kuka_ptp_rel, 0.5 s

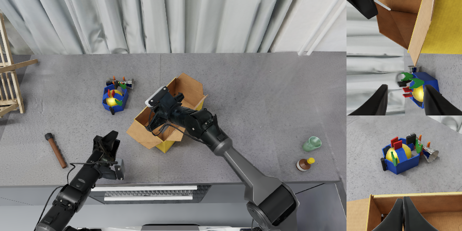R joints 36 102 -94 21 33 -25, 396 58 190, 53 63 -57, 76 -64 0, 0. L joints -22 53 -28 10 -5 76, 296 178 160, 89 -35 -29, -29 4 -96, 35. Camera 6 -14 864, 47 0 -88, 0 -100 0

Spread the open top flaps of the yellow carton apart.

L: PTP_REL {A1 -0.64, A2 0.14, A3 5.79, A4 14.25, A5 -11.01, A6 -6.09}
L: GRIP(36.2)
